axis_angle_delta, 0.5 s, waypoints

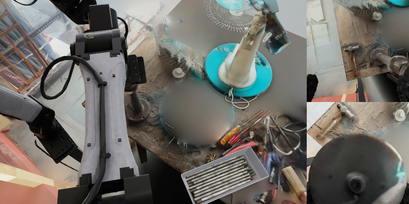R 251 114 321, 29 26 -92, 81 -58 9, 83. L 275 271 435, 47 -2 -88, -1 -100 2, 94. Camera 84 -183 822, 31 33 -89, 73 -69 0

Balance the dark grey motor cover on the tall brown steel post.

right position: 0.7 0.5 -0.2; rotation: 0.80 -0.53 -0.29 1.7; gripper: 7.0
left position: 0.0 0.0 0.0
